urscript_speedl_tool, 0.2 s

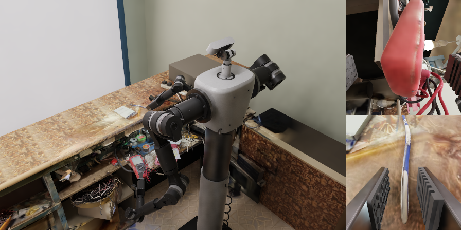R -158 1097 1701, -67 67 31, 41 0 91, 24. L -209 1446 1380, -9 -5 100, 14 -99 -4, 80. Camera 1458, 0 56 83, 100 0 0

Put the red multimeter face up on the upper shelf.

speedl(in_tool([0.000, 0.000, 0.000, 0.00, 0.00, 0.00]), a=5) # right
rq_move(181) # right
speedl(in_tool([0.002, -0.001, 0.043, 0.00, 0.00, 0.00]), a=5) # left
rq_move(0) # left
